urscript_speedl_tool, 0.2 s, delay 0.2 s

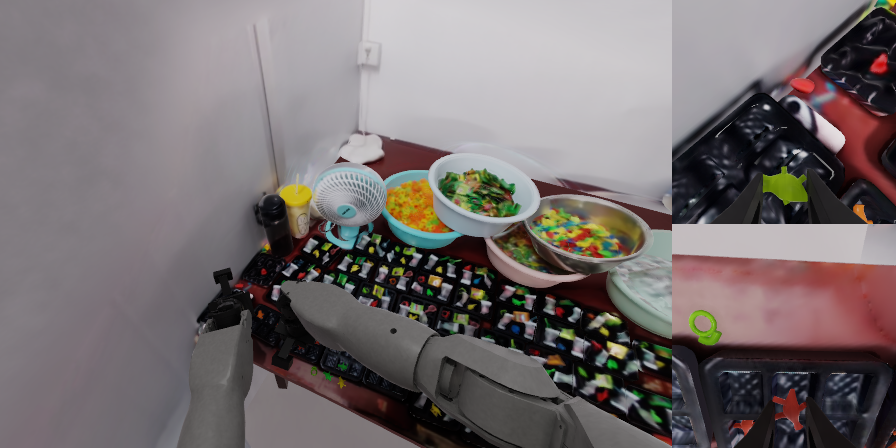R -85 835 406, 0 100 -1, -94 0 35, 18. L -279 803 507, -25 70 67, 94 -1 35, 26. Base. Camera 873, 0 70 72, 100 -1 0

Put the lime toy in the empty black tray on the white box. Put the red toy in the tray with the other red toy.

speedl(in_tool([-0.007, 0.003, -0.007, 0.00, -0.01, -0.01]), a=5) # right
rq_move(220) # right
speedl(in_tool([-0.010, 0.042, 0.008, -0.05, -0.02, -0.06]), a=5) # left
rq_move(198) # left
set_base([0.000, 0.000, 0.00])
